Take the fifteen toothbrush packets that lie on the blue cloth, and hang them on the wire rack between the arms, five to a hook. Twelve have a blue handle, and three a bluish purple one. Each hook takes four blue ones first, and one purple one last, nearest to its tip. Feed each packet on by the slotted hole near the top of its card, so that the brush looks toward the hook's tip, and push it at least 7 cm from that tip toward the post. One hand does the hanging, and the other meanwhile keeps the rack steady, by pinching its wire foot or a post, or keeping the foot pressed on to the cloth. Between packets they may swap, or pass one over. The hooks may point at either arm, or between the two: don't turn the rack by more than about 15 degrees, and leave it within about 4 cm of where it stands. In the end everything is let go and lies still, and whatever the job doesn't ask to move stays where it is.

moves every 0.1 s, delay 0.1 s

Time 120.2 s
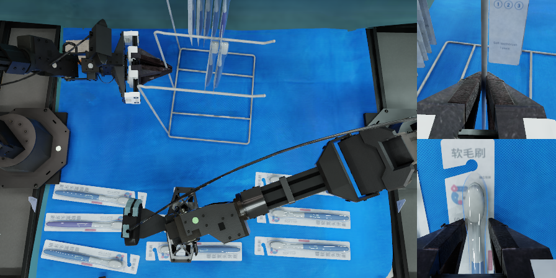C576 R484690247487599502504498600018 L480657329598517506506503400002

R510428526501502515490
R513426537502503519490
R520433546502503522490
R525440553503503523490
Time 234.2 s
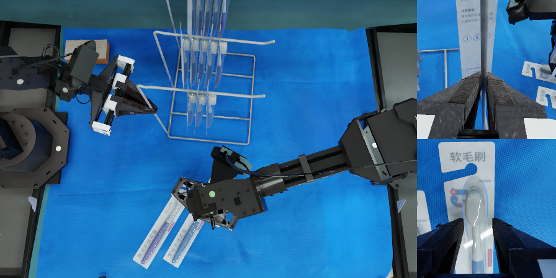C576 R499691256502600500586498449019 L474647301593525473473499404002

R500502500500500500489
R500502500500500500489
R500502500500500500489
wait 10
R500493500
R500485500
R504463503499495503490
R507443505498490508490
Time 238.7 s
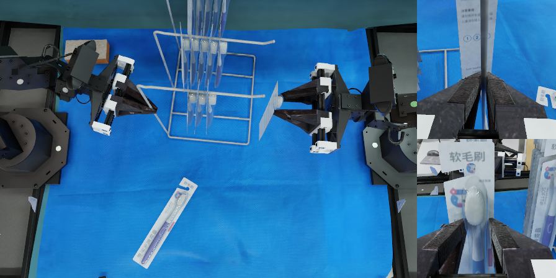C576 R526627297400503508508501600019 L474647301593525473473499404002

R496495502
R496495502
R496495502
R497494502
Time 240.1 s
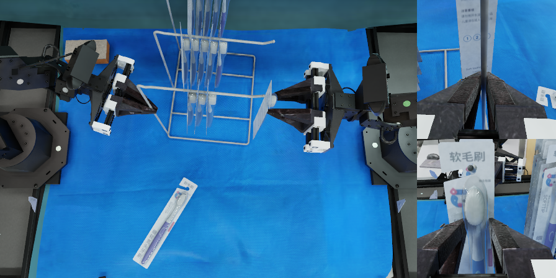C576 R523627297400501508508501600019 L474647301593525473473499404002

R492502500
R494502500
R496501501
hold
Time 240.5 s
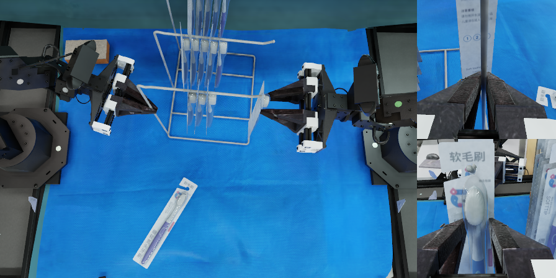C576 R521627297400501508508501600019 L474647301593525473473499404002

hold
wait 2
R500501500
R499502500
R497504501
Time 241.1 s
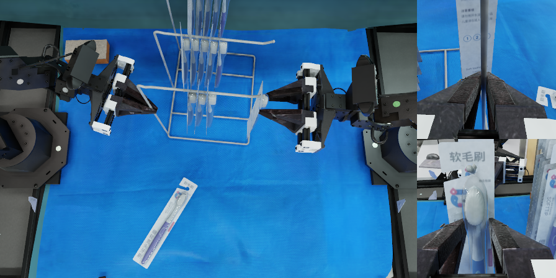C576 R520628297400501508508501600019 L474647301593525473473499404002

R496505501
R493504501
R491505501
R489505501
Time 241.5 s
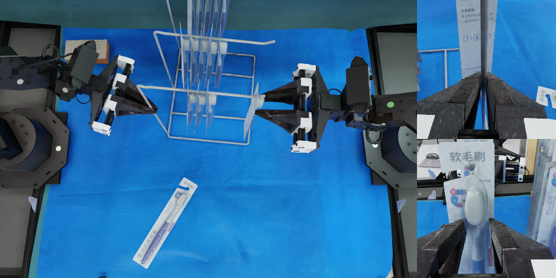C576 R518629298400501508508501600019 L474647301593525473473499404002

R488503501
R483501502
R479500503
R475501504
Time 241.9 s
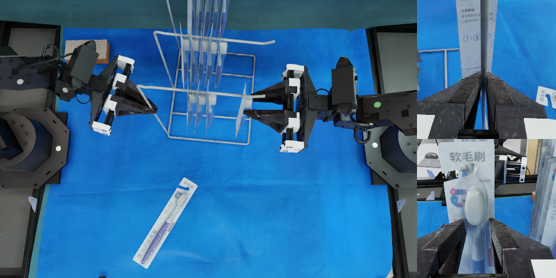C576 R512630298400502508508501600019 L474647301593525473473499404002

R473501503
R474500503
R476501503
R482500503
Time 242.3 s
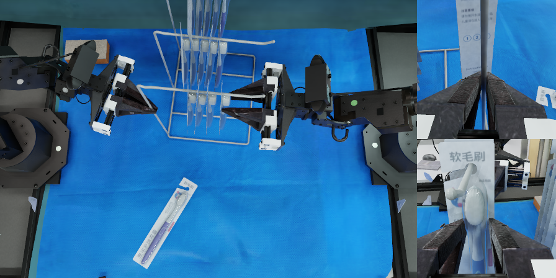C576 R503631299400501508508501600019 L474647301593525473473499404002

R486501502
R493500500
R498500500
hold
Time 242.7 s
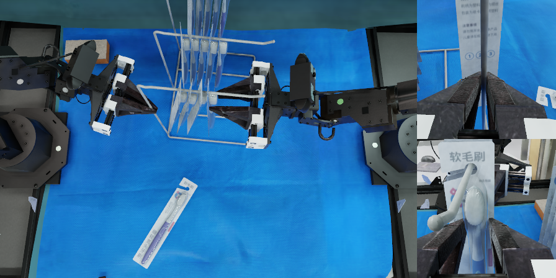C576 R499631300400501508508501600019 L474647301593525473473499404002

hold
hold
hold
hold
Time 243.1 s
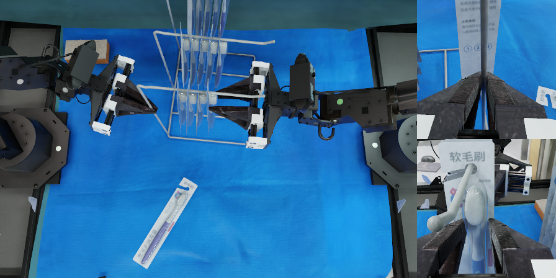C576 R499631300400501508508501600019 L474647301593525473473499404002

R501499500500500500515
R501499500499500500515
R508499499500500500511
R515500498
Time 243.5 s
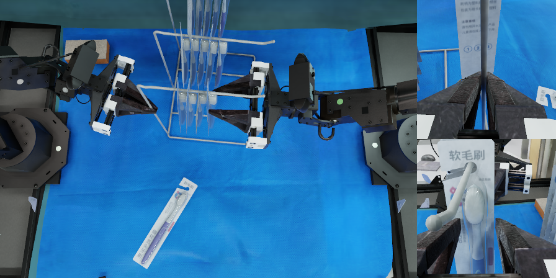C576 R500631300400501508508501600032 L474647301593525473473499404002

R534506493496499498500
R549512488492498495500
R532513480482496489500
R510516473475495483500
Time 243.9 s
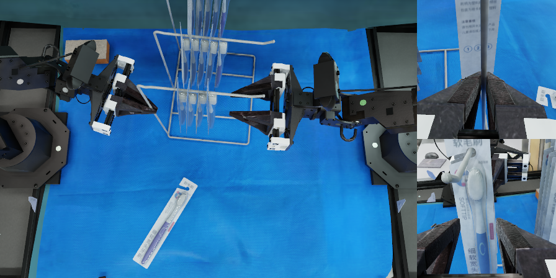C576 R511632298400507507508513599032 L474647301593525473473499404002

R490517470472496478500
R479509471472498478500
R473504472473501477500
R471503473475503476500
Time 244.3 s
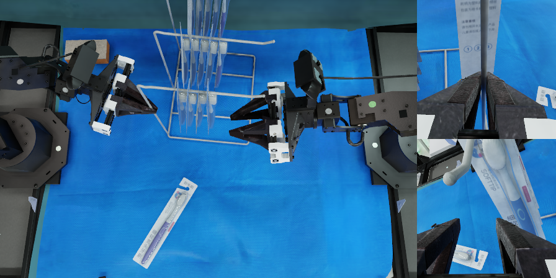C576 R506636289406534498515545588032 L474647301593525473473499404002

R471501472477507475500
R471500471478510474500
R472498472483514474500
R473498472486516474500
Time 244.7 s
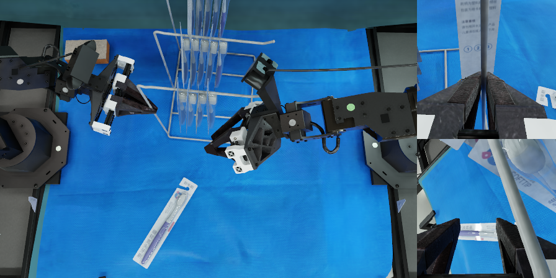C576 R496636280421562496544560566032 L474647301593525473473499404002

R476499472489520475500
R478499473491523476500
R482505473493525478500
R485508474493526479500
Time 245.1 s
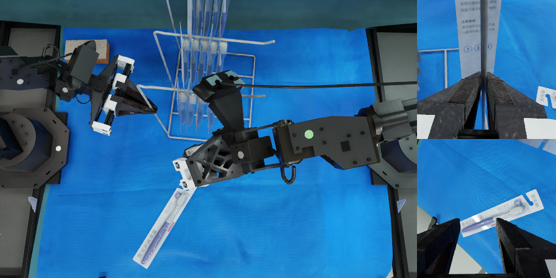C576 R488637271444583506578549539032 L474647301593525473473499404002

R488518476492526480500
R489525478491527481500
R491532481489528483500
R492536482488528484500
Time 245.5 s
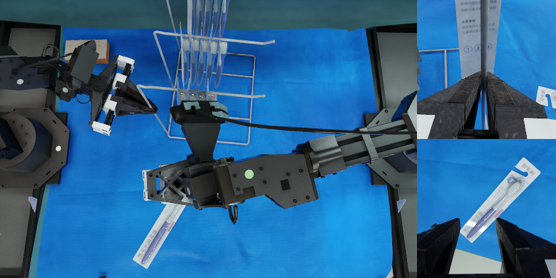C576 R484646264470595512595530501032 L474647301593525473473499404002

R494541484488528484500
R496544486488528484500
R499549490490527484500
R501553494491526485500
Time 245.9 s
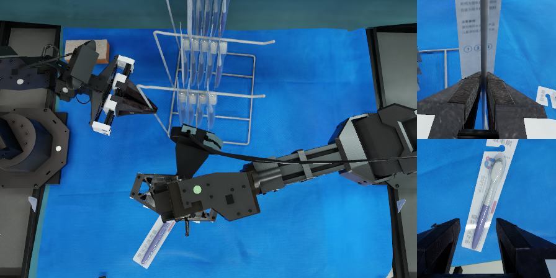C576 R482663258492600505593509463032 L474647301593525473473499404002

R502549497494518490500
R502542498497509495500
R502528499499503498500
R503521499
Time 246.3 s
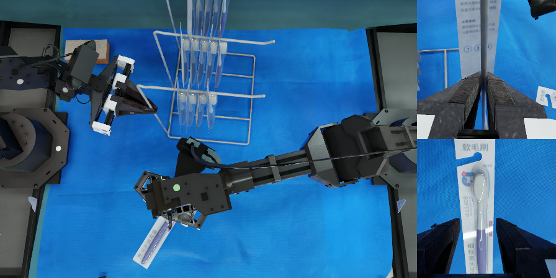C576 R482680257501600500585499448032 L474647301593525473473499404002

R503510500
R503503500
R503500501
R503499501
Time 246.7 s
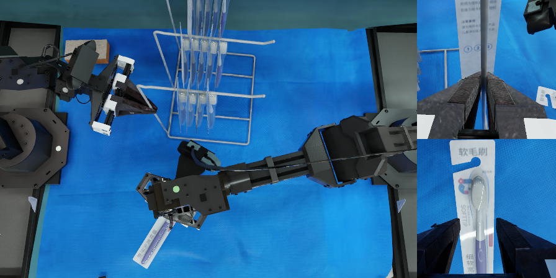C576 R482682257502600500585499448032 L474647301593525473473499404002

R503499500
R503499500
R502498500
R501497500
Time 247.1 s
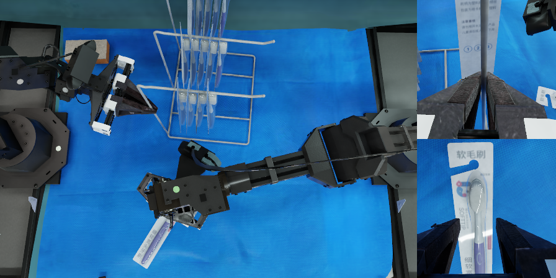C576 R482683257503600500585498448032 L474647301593525473473499404002

R501497500
R501496500
R500495499
R499496499
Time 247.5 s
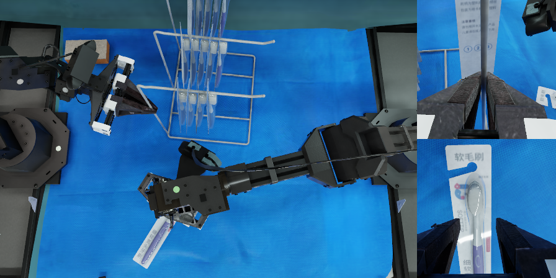C576 R483684257504600501585497448032 L474647301593525473473499404002

R499495499
R499496500
R499497500
R500500500
R501503500500500499500
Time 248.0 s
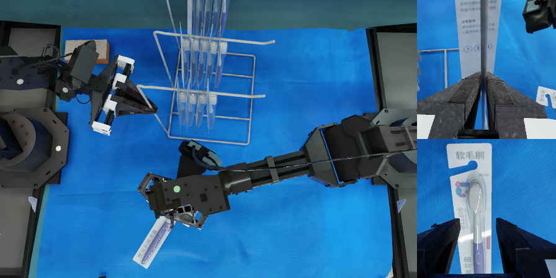C576 R483682257502600500585498448032 L474647301593525473473499404002

R501503500
R501503500
R499503500
R499503500
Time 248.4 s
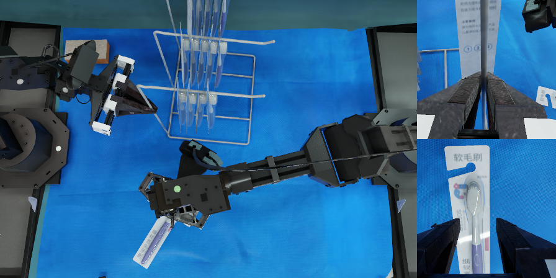C576 R483682257503600501585498448032 L474647301593525473473499404002

R499503500
R499503499
R499503501
R499503500
R500504499
R501505500
R501503501
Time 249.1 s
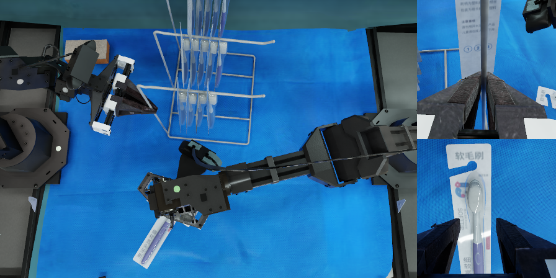C576 R483683257503600501585498448032 L474647301593525473473499404002

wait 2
R501502500
hold
R501502500
hold
R498506496500500502500
R495511493500501504500
R494512494500501504500
R497512493
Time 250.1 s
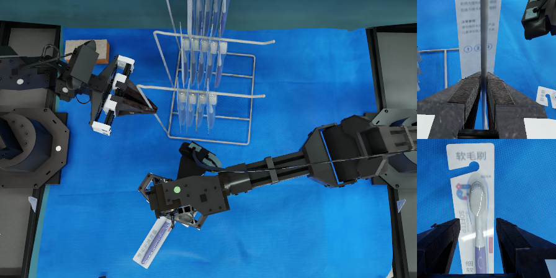C576 R481686257500600500585500447032 L474647301593525473473499404002

R499512495
R501511497
R500507498
R501505497
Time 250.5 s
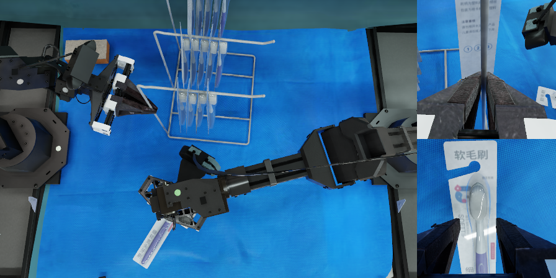C576 R481689256499600500585501447032 L474647301593525473473499404002

R501504497
R501501497
R500500498
R501501497
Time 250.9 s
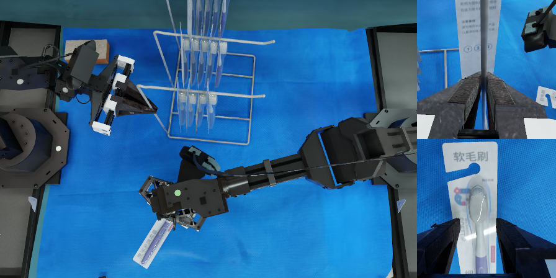C576 R481690256499600500585501447032 L474647301593525473473499404002

R501500497
R501499496
R500500498
hold
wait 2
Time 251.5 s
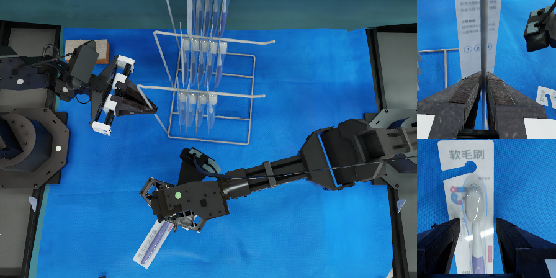C576 R481690255500600500585501447032 L474647301593525473473499404002

R499500500500500499500
R499502500500499496500
R498501500500499497493
R499501500500500499493
R499501501499500500495
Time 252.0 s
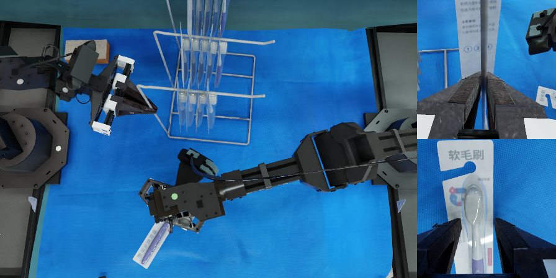C576 R481691255503600501585498447026 L474647301593525473473499404002

R499503500
R500503501
R499503502
R500502502
R500502502
R500502502500499500482
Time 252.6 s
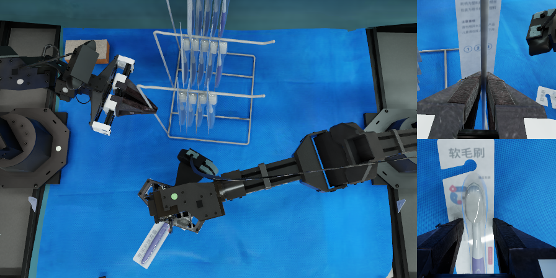C576 R481691255502600501585498447026 L474647301593525473473499404002

R500501502500499500482
R501501501500499499490
R501502501500499499490
R500501502500500500490
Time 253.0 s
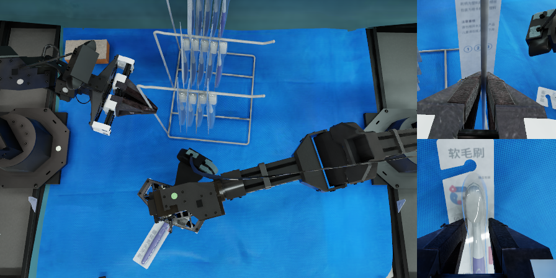C576 R481691255502600500585498448018 L474647301593525473473499404002

R500502501
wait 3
R500493501
R500485501
R500462501502493503490
R499440502503487508490
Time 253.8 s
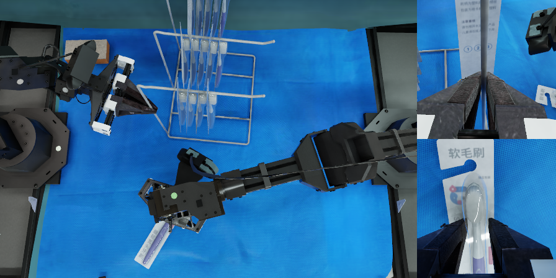C576 R482690256505600501587497450018 L474647301593525473473499404002

R501424506506478514490
R507420506508471518490
R515430506510467518490
R521440508511467518490
